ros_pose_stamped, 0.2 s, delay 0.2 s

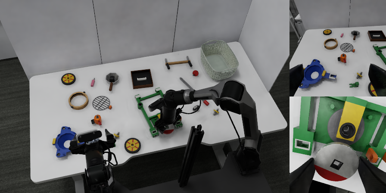R 214 -15 44, 1 0 -100, 44 -90 1, 66. L 116 309 264, 89 4 -45, 2 -100 -6, 100. Camera -433 230 1231, 57 -12 -81, -21 -98 0
right_pose: {position: {x: 0.2135, y: -0.0150, z: 0.0438}, orientation: {x: 0.975, y: 0.223, z: 0.003, w: 0.003}}
right_gripper: {position: 0.0656}
left_pose: {position: {x: 0.1161, y: 0.3087, z: 0.2643}, orientation: {x: -0.851, y: 0.009, z: -0.524, w: 0.031}}
left_gripper: {position: 0.1000}

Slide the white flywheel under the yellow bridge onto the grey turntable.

right_pose: {position: {x: 0.2128, y: -0.0136, z: 0.0335}, orientation: {x: 0.975, y: 0.221, z: 0.003, w: 0.002}}
right_gripper: {position: 0.0248}
left_pose: {position: {x: 0.1162, y: 0.3086, z: 0.2643}, orientation: {x: -0.851, y: 0.009, z: -0.524, w: 0.031}}
